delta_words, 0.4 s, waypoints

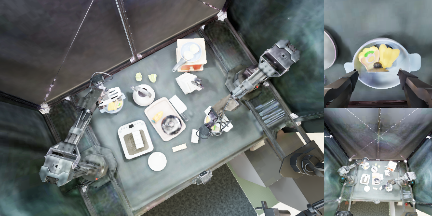R 311 1065 129, 32 94 -13, 61 -31 -73, 45. L -258 1025 229, 2 100 6, -91 4 -41, 60. Camera 1127, 0 98 19, 100 0 0

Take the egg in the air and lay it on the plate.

R left 55 up 70 near 31 tipnear 1 cw 7 tipleft 21 close 45 L right 116 up 65 near 95 tipaway 12 cw 5 tipright 17 open 1
